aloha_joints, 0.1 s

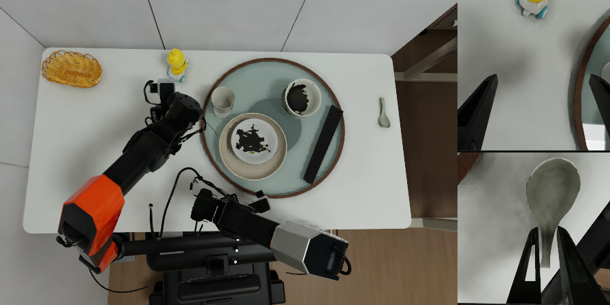R joints 71 116 -85 62 0 140, 108 -42 38, 0 -5 -100, -94 -33 2, 14. L joints -39 116 -97 34 26 -31, 402 115 143, 70 5 -71, 6 -100 -1, 81. Camera 150 7 853, 17 -5 -98, -1 -100 5
[-0.676, 2.027, -1.684, 0.588, 0.460, -0.542, 0.90, 1.235, 2.026, -1.490, 1.089, -0.008, 2.442, 0.16]

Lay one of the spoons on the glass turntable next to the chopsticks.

[-0.676, 2.027, -1.684, 0.588, 0.460, -0.542, 0.92, 1.113, 1.931, -1.485, 1.154, -0.017, 2.217, 0.00]
